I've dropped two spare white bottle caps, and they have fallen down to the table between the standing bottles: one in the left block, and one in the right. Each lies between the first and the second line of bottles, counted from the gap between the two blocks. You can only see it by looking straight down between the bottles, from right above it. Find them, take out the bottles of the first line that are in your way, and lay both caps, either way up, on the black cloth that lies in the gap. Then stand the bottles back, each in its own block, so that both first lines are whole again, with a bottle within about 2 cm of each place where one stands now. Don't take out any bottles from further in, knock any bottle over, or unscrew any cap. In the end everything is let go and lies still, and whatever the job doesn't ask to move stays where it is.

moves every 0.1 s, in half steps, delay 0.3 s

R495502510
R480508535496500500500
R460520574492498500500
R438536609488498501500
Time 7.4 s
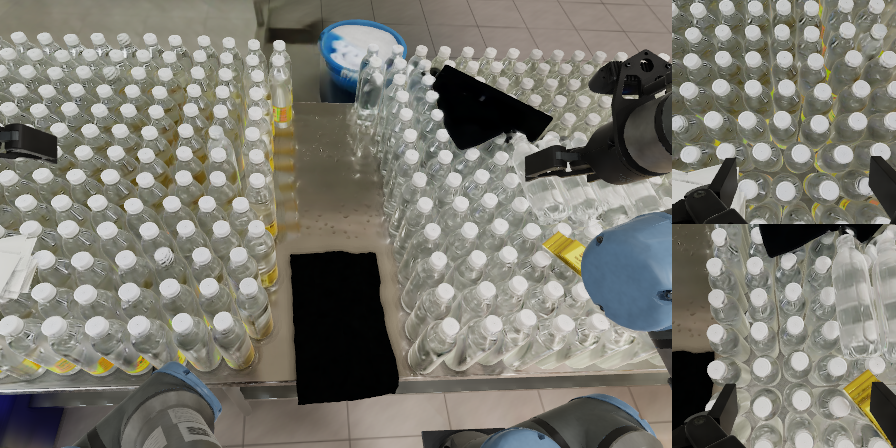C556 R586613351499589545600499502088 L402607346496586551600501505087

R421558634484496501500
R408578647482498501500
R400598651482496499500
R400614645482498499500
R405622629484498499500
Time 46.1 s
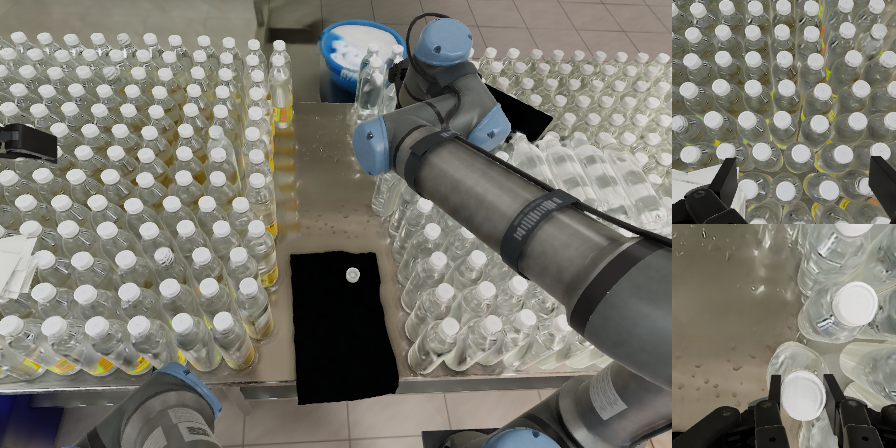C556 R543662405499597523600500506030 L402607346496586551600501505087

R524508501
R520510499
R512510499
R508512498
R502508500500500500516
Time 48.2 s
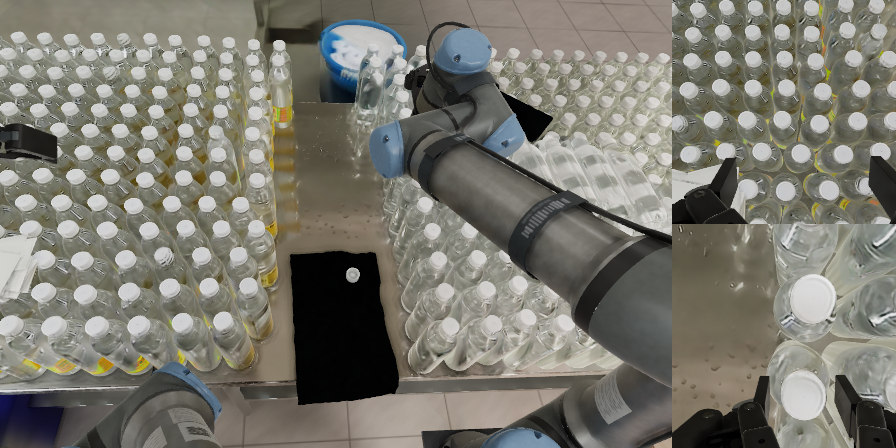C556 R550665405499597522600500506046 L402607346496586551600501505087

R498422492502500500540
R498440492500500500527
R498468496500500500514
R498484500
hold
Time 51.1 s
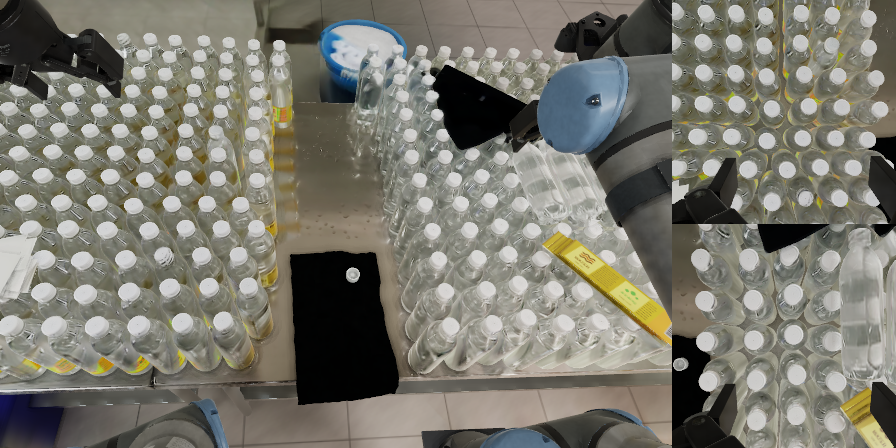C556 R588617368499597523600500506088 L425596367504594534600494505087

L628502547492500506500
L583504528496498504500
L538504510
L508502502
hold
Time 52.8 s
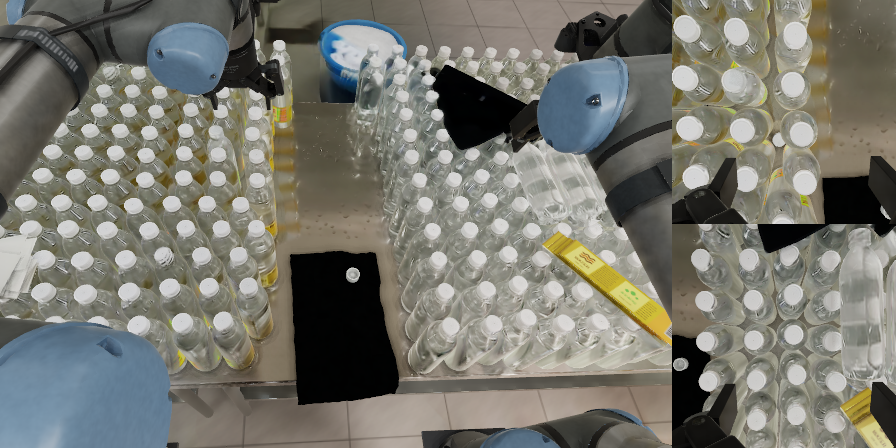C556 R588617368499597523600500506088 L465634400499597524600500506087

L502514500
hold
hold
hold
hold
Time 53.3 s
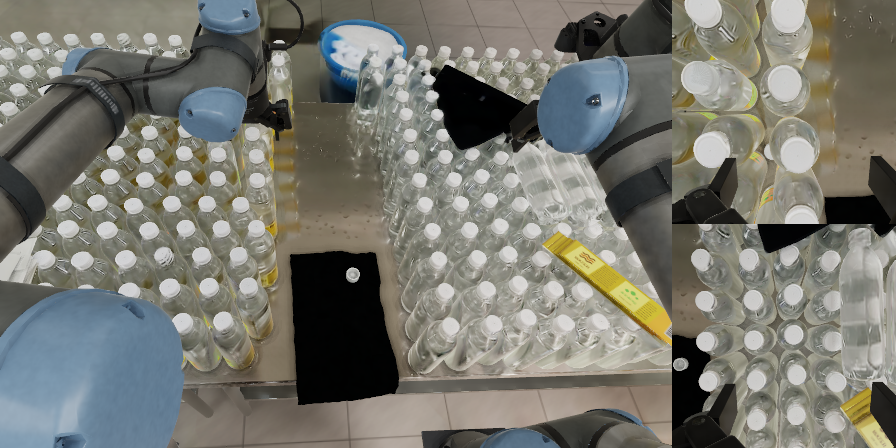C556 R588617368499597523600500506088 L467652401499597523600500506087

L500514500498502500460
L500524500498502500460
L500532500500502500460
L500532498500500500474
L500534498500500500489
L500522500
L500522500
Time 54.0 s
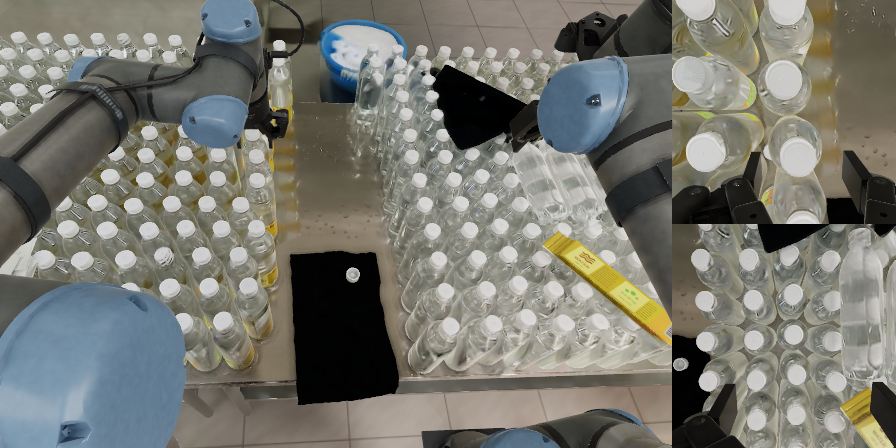C556 R588617368499597523600500506088 L468656401499597523600500506052

L500524500
L500528500
L500522500
L500516500
L500510500500500500460
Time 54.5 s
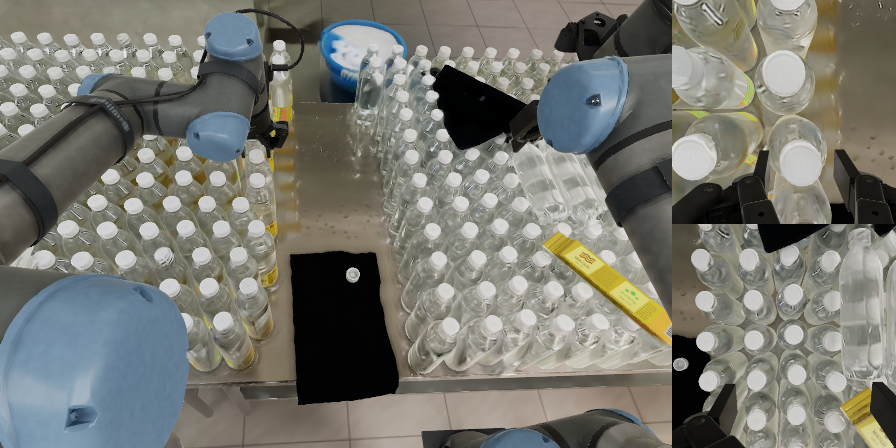C556 R588617368499597523600500506088 L468662401499597523600500506046

L500506502500500500460
L500504502500500500460
L500502500500500500468
L500502500500500500468
L500502498500500500468
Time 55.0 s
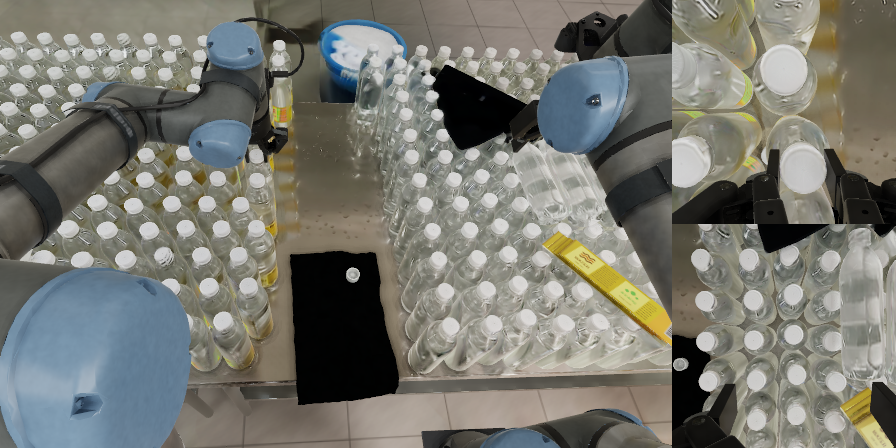C556 R588617368499597523600500506088 L468665401499597523600500506032

L506492500
L512482501
L534468508
L549460515
L561456517
L559458517
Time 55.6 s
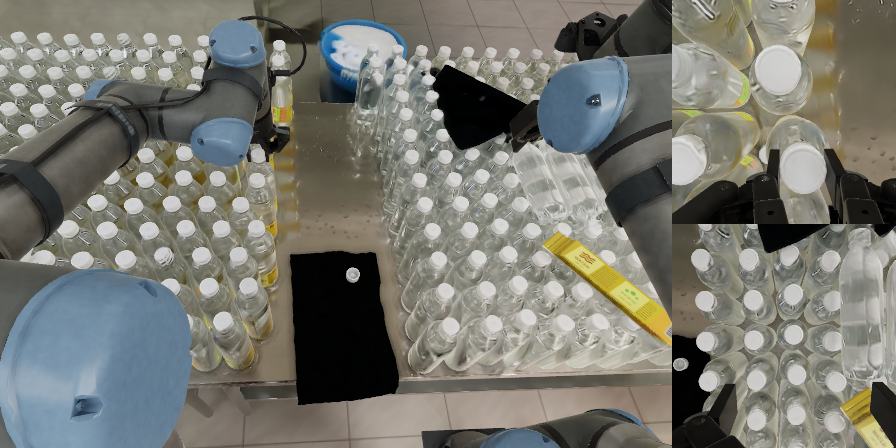C556 R588617368499597523600500506088 L469664401499597522600500506032

L549466515
L537472512
L518484505
L508490504
hold
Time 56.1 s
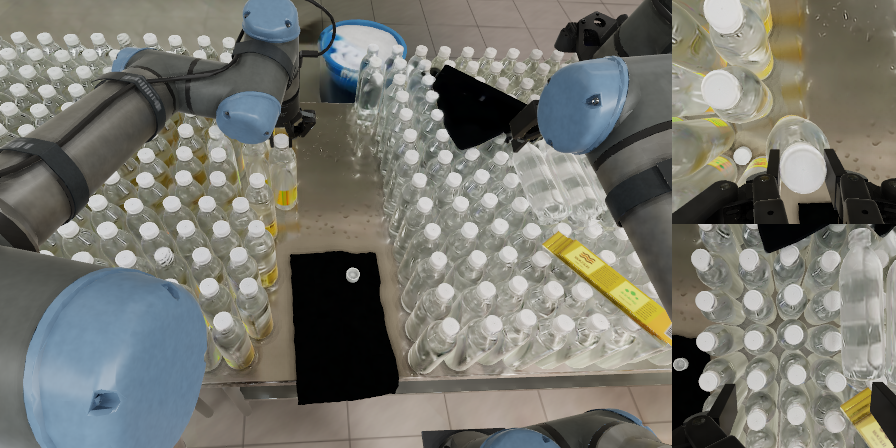C556 R588617368499597523600500506088 L481656404499597522600500506032

hold
L500496502
L500496502
L500496502
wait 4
L506504534
L519522607
L529546668
L524554653
L512536579
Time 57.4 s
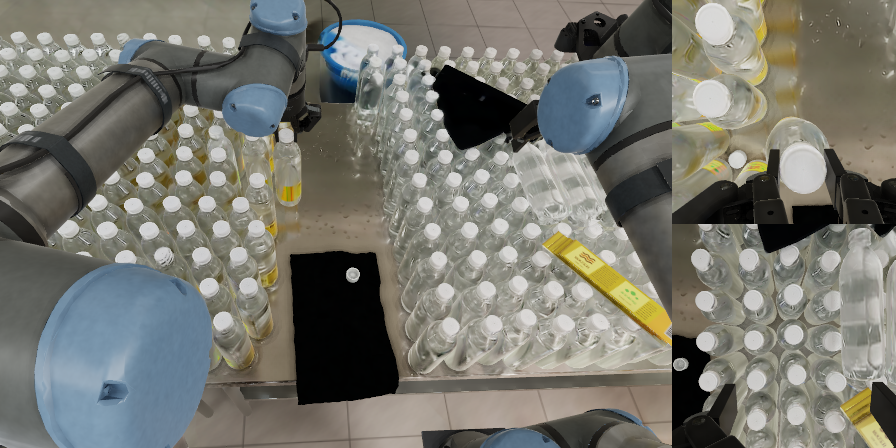C556 R588617368499597523600500506088 L484654409499597523600500506032

L503514518
L500504498
L500504498
L500504498
L500504498
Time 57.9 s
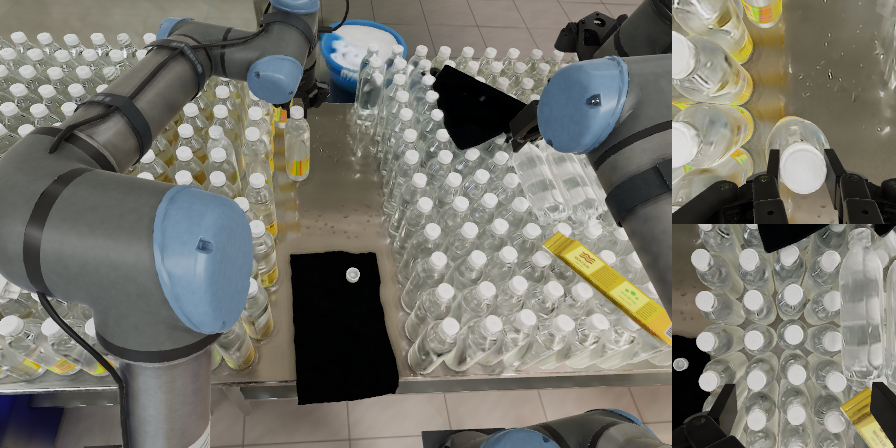C556 R588617368499597523600500506088 L487661431499597523600500506032

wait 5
L500510500
L500518500
L500520500
L500514500
L500510500
L500506502500500500514
L500502502500500500514
L500500502500500500514
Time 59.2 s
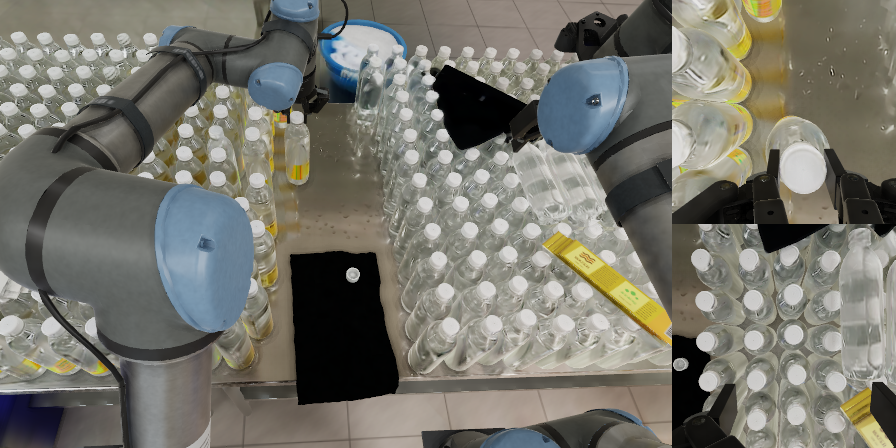C556 R588617368499597523600500506088 L487665430499597523600500506032

L500500500500500500510
L500484502
L500468502
L500454502
L500452500
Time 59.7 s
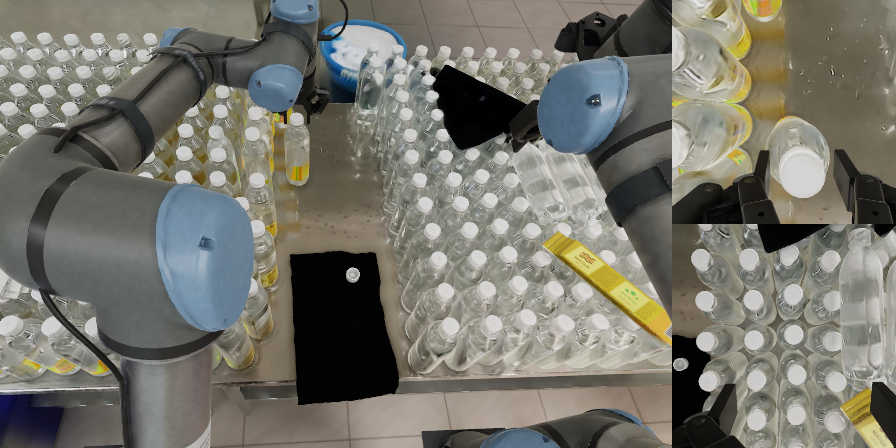C556 R588617368499597523600500506088 L487665431499597522600500506046

L500466500
L500484500
L500494500
L500494500
L500494500
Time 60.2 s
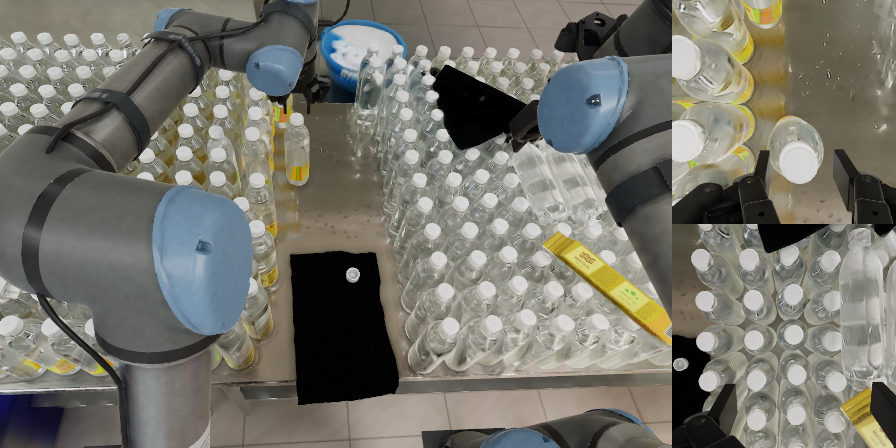C556 R588617368499597523600500506088 L487658431499597522600500506045

L500496500
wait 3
L496496492
L484492467
L468488430
L451486395
L445488371
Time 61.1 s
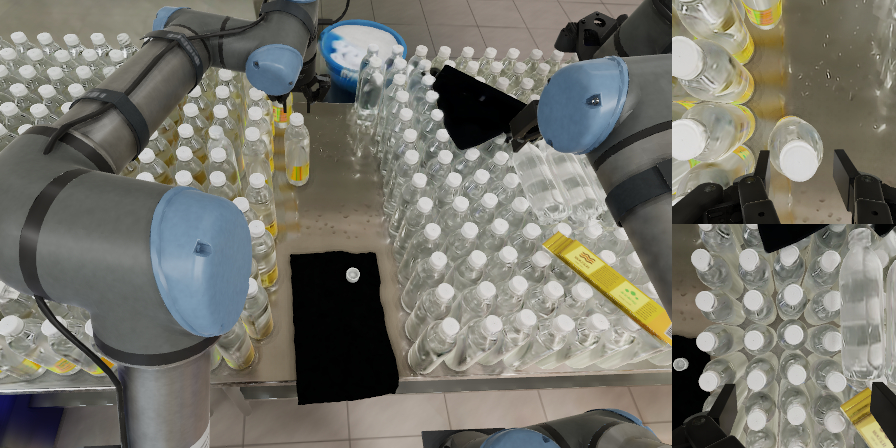C556 R588617368499597523600500506088 L487657430499597523600500506045

L441496357
L445506355
L453514365
L464518390
L476514427
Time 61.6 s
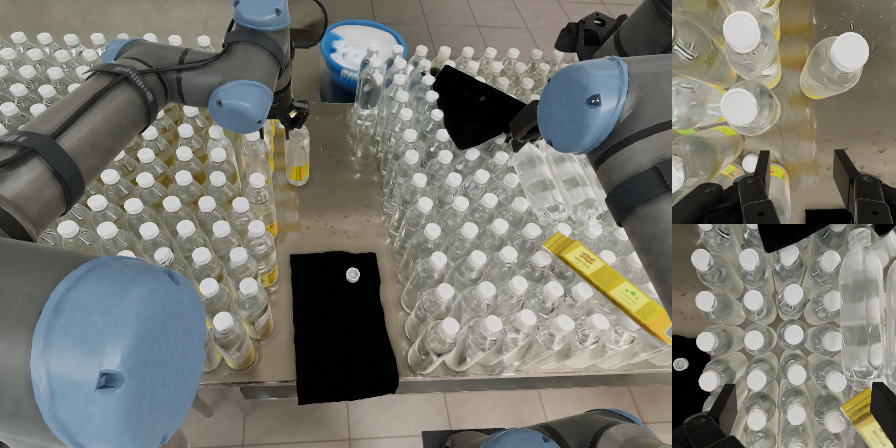C556 R588617368499597523600500506088 L476654404499597523600500506045

L490508467
L496504492
L500504500
L500504500
L500504498
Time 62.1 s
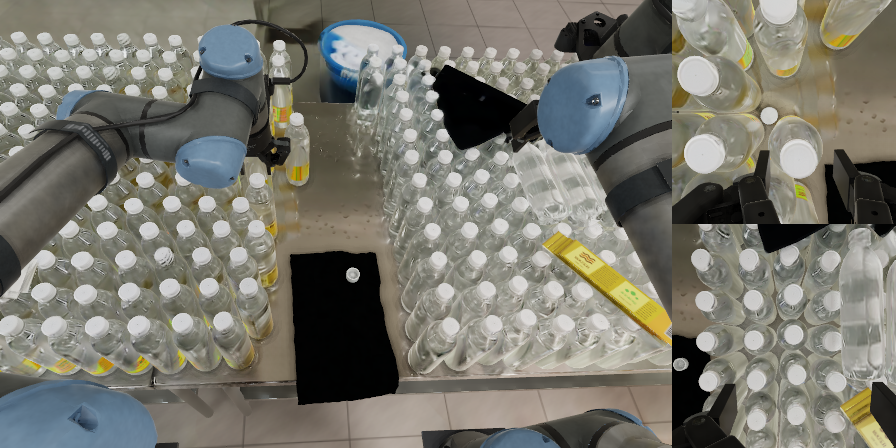C556 R588617368499597523600500506088 L469656385499597523600500506045

L500504498
L500504500
hold
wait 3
L500512500
L500522498
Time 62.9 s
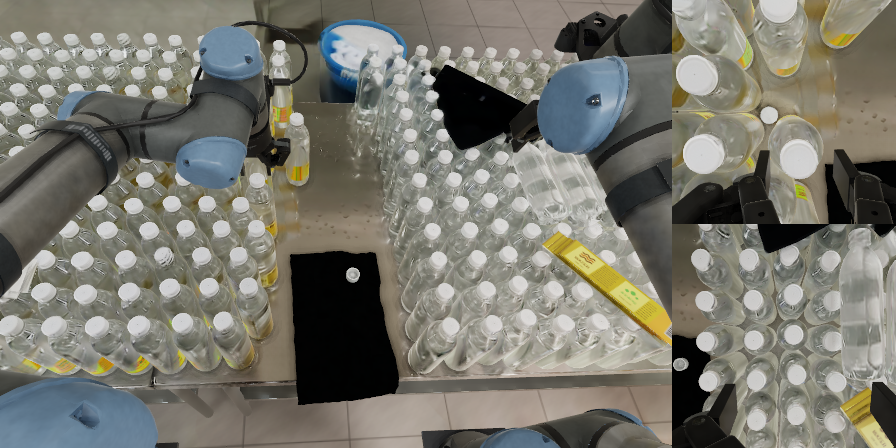C556 R588617368499597523600500506088 L469657385499597523600500506045

L500532498
L500532498
L500530500
L500524498
L500518498
L500512498500500500460
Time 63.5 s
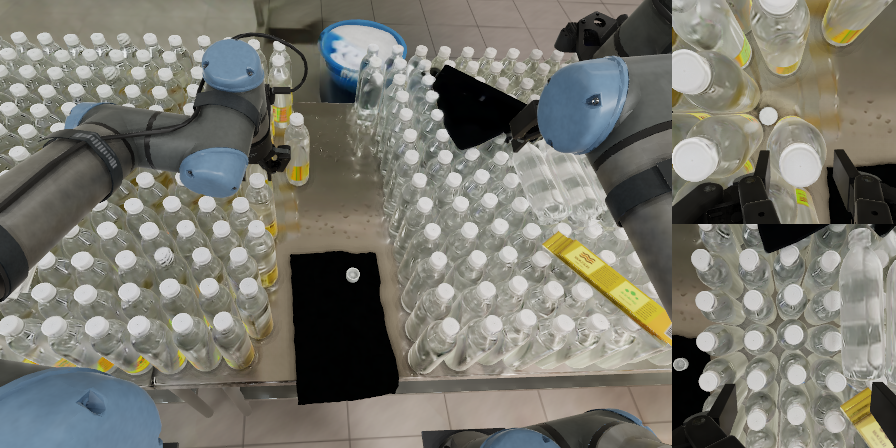C556 R588617368499597523600500506088 L469662385499597523600500506045

L500510500500500500460
L500506500500500500460
L500504498500500500469
L500504496498500500469
L500504496498500500469
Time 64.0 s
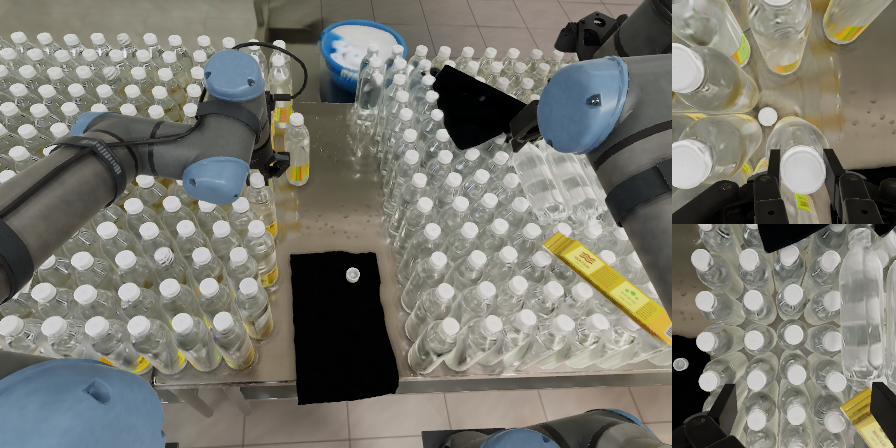C556 R588617368499597523600500506088 L469665385499597523600500506031

L506494496
L512484499
L534470502
L550462505
L562460505
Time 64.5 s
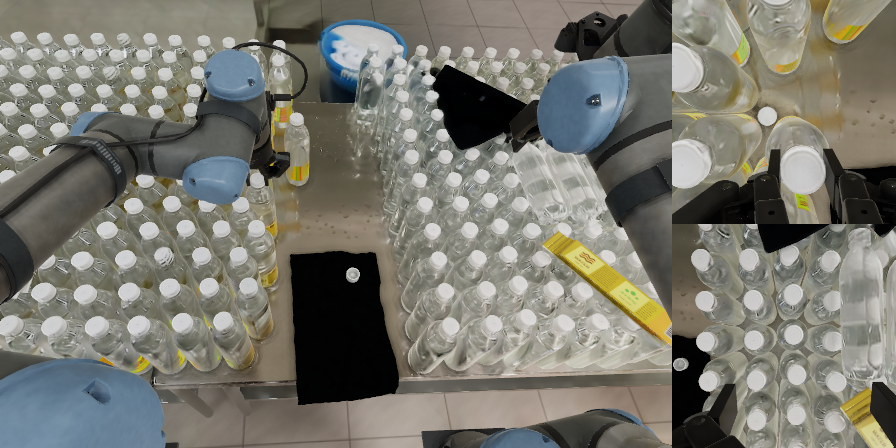C556 R588617368499597523600500506088 L470664385499597523600500505031

L560460503
L550466505
L540474502
L520488501
L508494500
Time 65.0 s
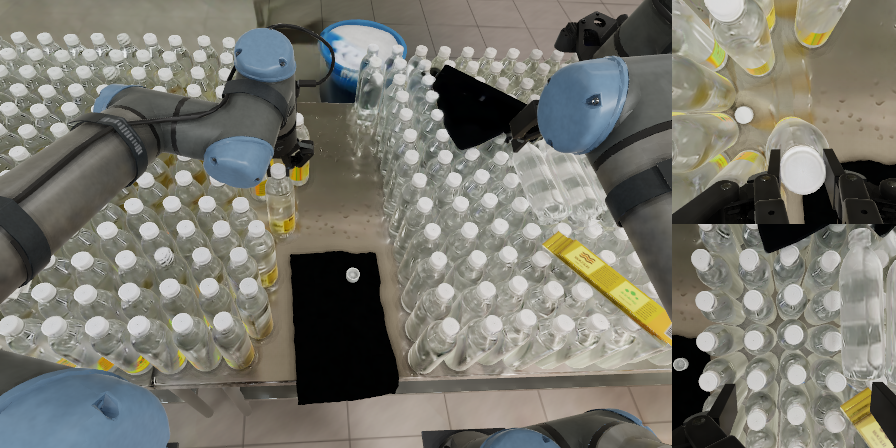C556 R588617368499597523600500506088 L481657386499597522600500505031

hold
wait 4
L507498512
L524498543
L550500583
L574508614
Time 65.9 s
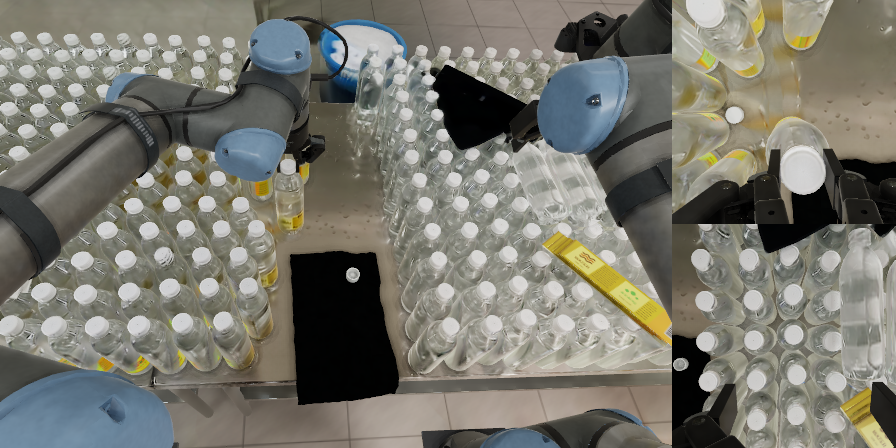C556 R588617368499597523600500506088 L485654386499597523600500506030

L590518629
L596530627
L590538613
L578538588
L551528557
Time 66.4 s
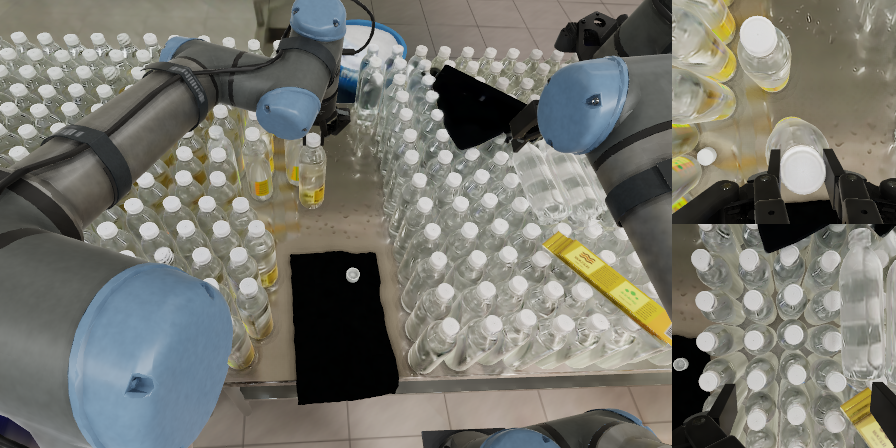C556 R588617368499597523600500506088 L499655408499597523600500506030

L525514523
L506506504
hold
hold
hold
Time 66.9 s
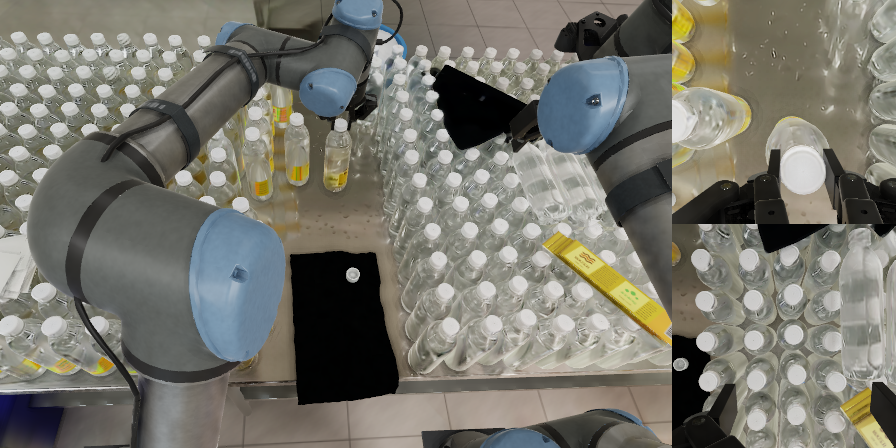C556 R588617368499597523600500506088 L512661423499597523600500506030

L500512498
L500522500
L500524500
L500520500
L500510498500500500515
L500506498500500500515
L500502498500500500515
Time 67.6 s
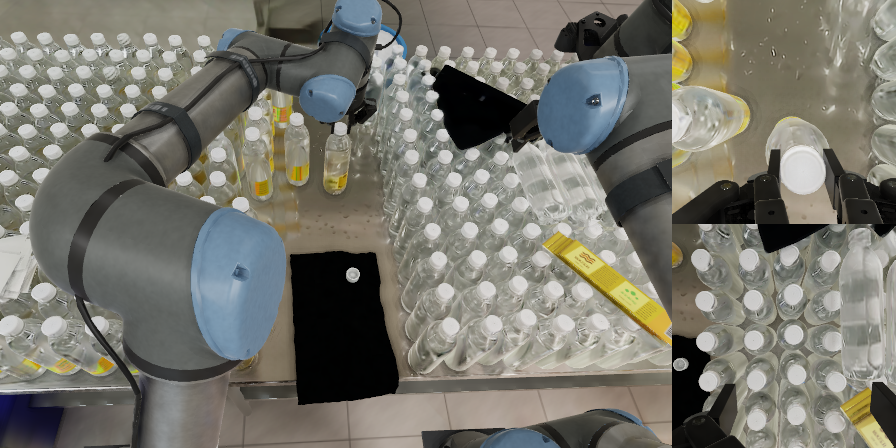C556 R588617368499597523600500506088 L512664423499597523600500506030

L500500498500500500511
L500480500
L500458498
L487434481496510504493
L470426460492520508493
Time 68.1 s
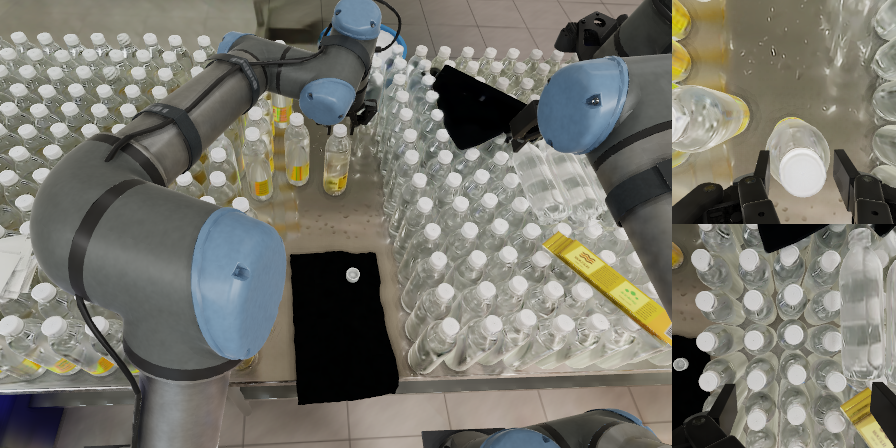C556 R588617368499597523600500506088 L512665423499597523600500506045

L453428442487532511493
L447434435485534513500
L445440431485538513500
L444442429485536513500
L444440429485538513500
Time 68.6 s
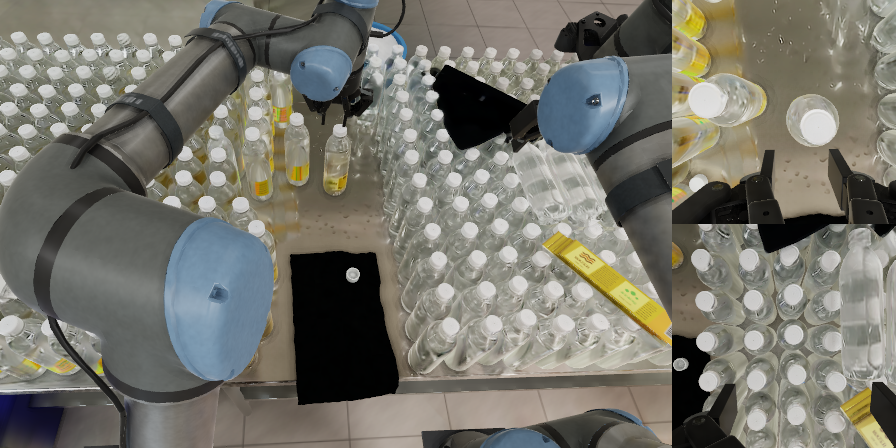C556 R588617368499597523600500506088 L506651416497598517600505492039

L444442429485536515500
L443442431483538515500
L443440431485536513500
L443440431483538513500
L444438429485536513500
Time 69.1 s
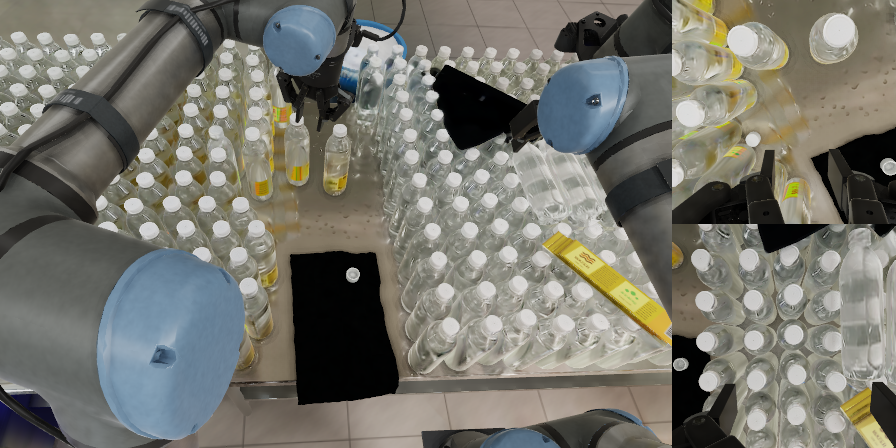C556 R588617368499597523600500506088 L493638400489599507592513462038

L453452442487530511500
L464460456492524508500
L481482477494512504500
L493492490498506502500
L498500500
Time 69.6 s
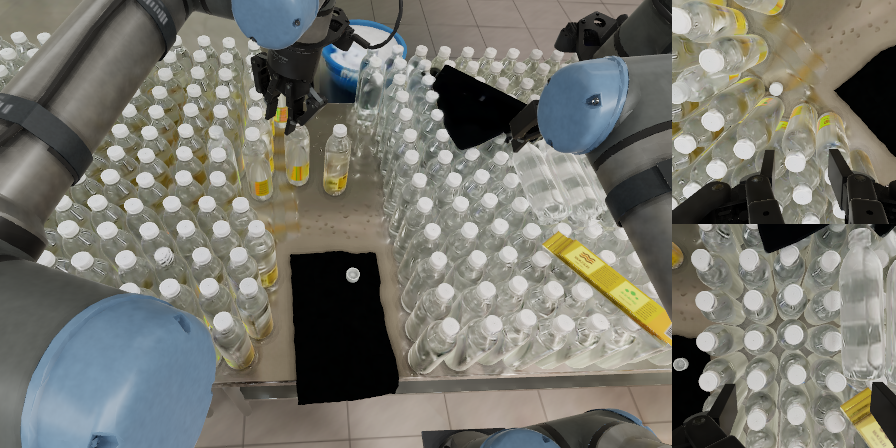C556 R588617368499597523600500506088 L482625385480598500576516438038

L500500502
hold
hold
hold
hold
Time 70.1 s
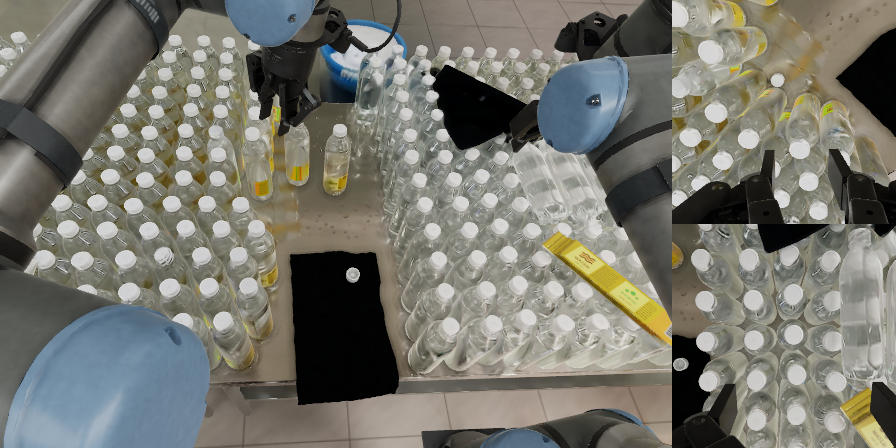C556 R588617368499597523600500506088 L480624383479598500574516434038

L500514506498502502500
L497552522496512506500
L494604542491526512500
L491658554487540515500
L485696555483548519500
L480720545479554521500
L472730529477556523500
L469724510475556523500
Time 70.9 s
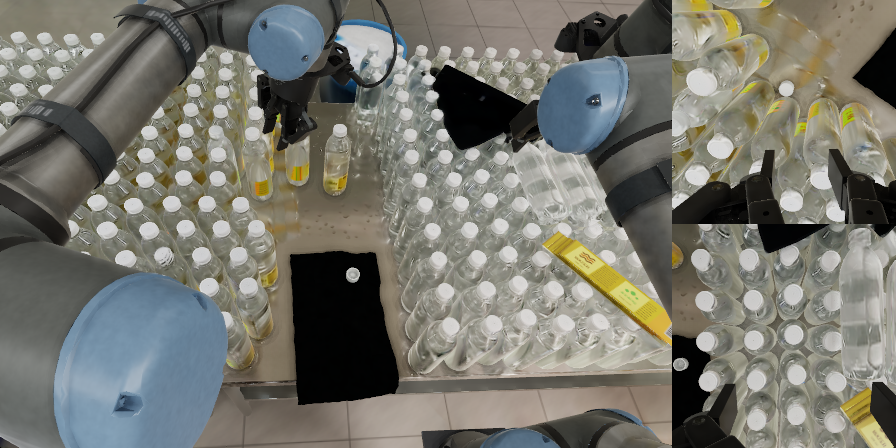C556 R588617368499597523600500506088 L479644390472596499559517421038

L466706494475552521500
L467676484475544517500
L471636478481534513500
L481584483488522509500
L491536490494510504500
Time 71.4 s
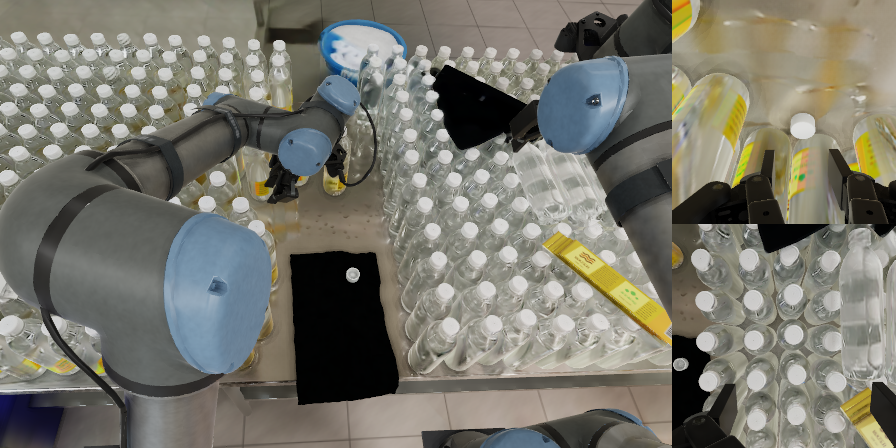C556 R588617368499597523600500506088 L472693395455589497519507402038

L498510498
L500504498
hold
hold
hold
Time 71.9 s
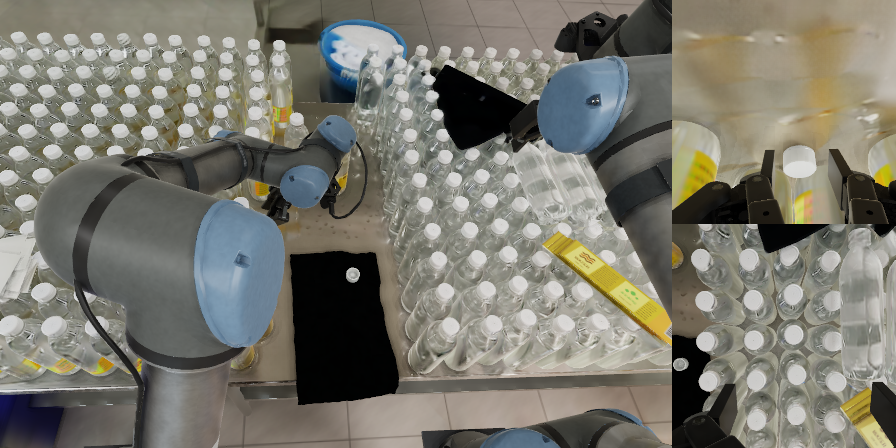C556 R588617368499597523600500506088 L469707392450587497506500400038

L490510497
L482518497
L484516497
L482514499
L478514499
L470518498
L478514499
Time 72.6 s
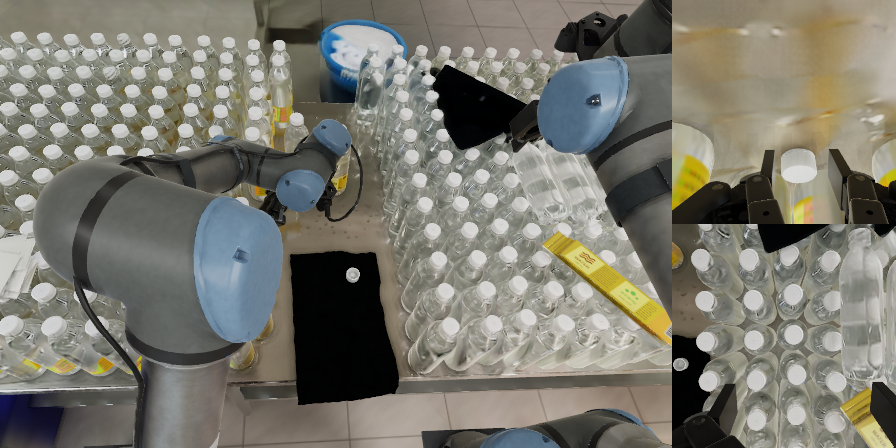C556 R588617368499597523600500506088 L467709392451587497506500400038

L482510499
L486510499
L488508499
L492506500
L494502500500500502461
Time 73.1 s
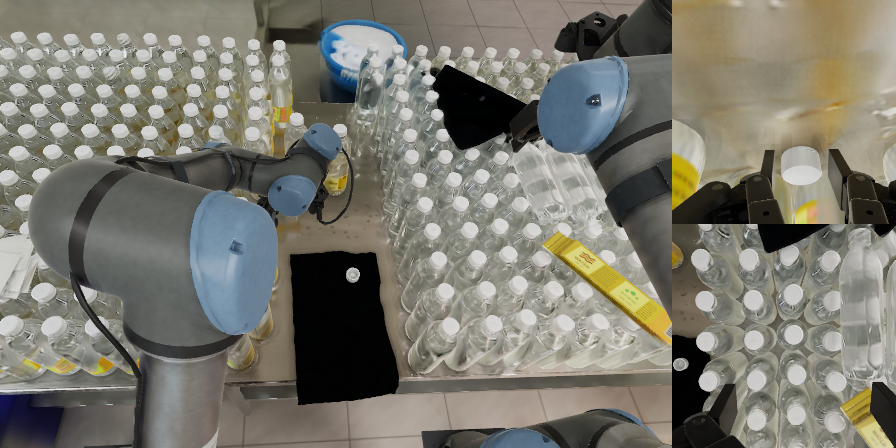C556 R588617368499597523600500506088 L462712392451587497506500400038

L496502500500500502461
L498502500500500500462
L500500500500500500471
L500500500500500500471
L498500498500500500471
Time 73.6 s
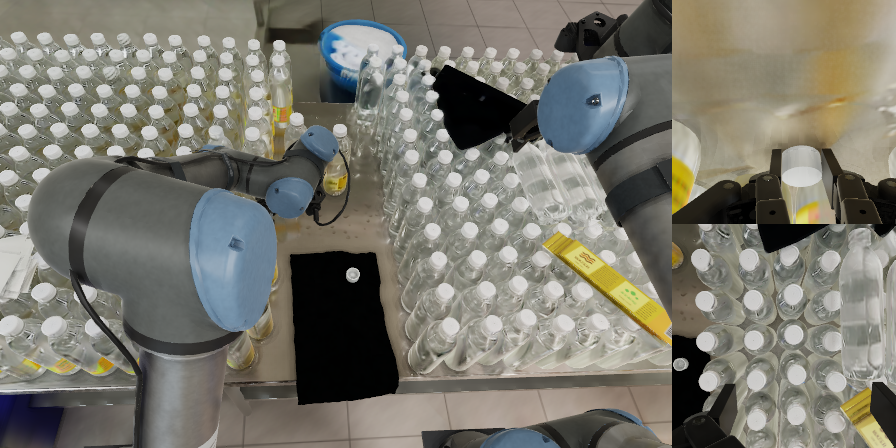C556 R588617368499597523600500506088 L461713392450586497506500400029

L516488501
L532478502
L548468504
L546468502
L530478504
L512488501
L502496502
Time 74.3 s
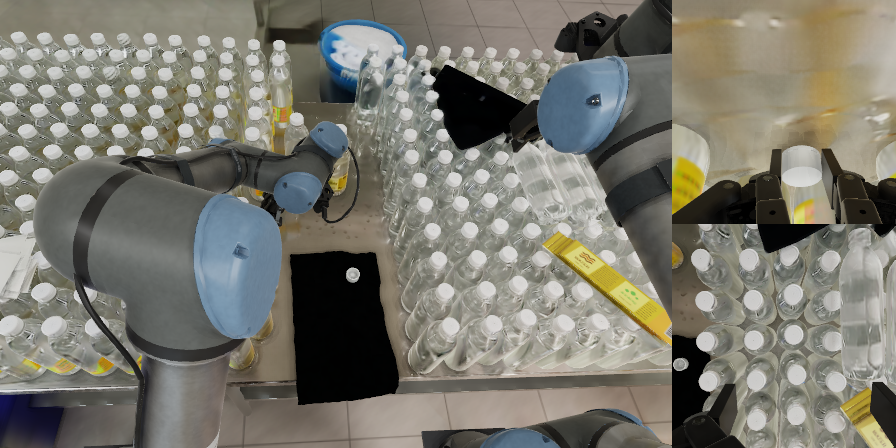C556 R588617368499597523600500506088 L466710392450587496506499400029

L502496502
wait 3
L510498491502498500490
L540498462502492498490
L578498424500486496490
L606496385498480496490
L617494362500476498490
